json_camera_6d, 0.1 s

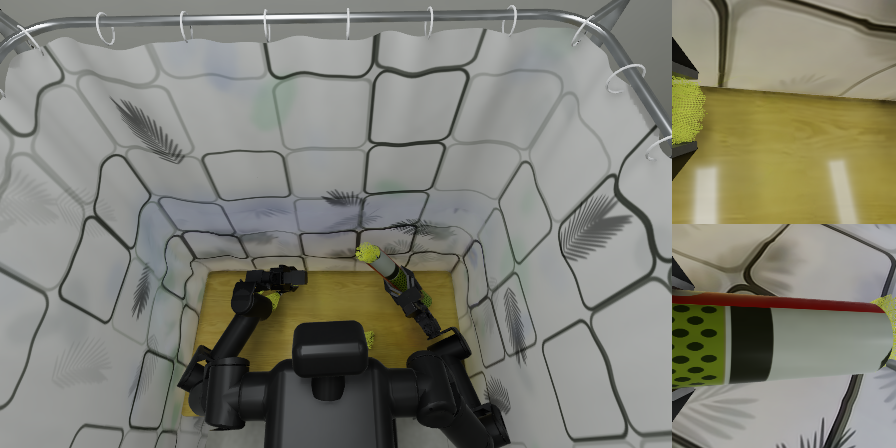R 203 174 1323, -50 -77 41, 77 -61 -21, 66. L -154 203 1398, 39 14 91, 3 99 -16, 47. Camera 1436, -1 -52 -85
{"right": {"position": [0.203, 0.174, 1.323], "rotation": [-0.406, -0.212, -0.889, 0.768, -0.607, -0.206], "gripper": 0.066}, "left": {"position": [-0.154, 0.203, 1.398], "rotation": [0.920, -0.093, -0.380, 0.032, 0.986, -0.165], "gripper": 0.047}}

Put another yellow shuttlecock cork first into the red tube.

{"right": {"position": [0.203, 0.174, 1.323], "rotation": [-0.406, -0.211, -0.889, 0.768, -0.606, -0.207], "gripper": 0.024}, "left": {"position": [-0.146, 0.184, 1.362], "rotation": [0.847, -0.180, -0.501, 0.090, 0.976, -0.198], "gripper": 0.027}}
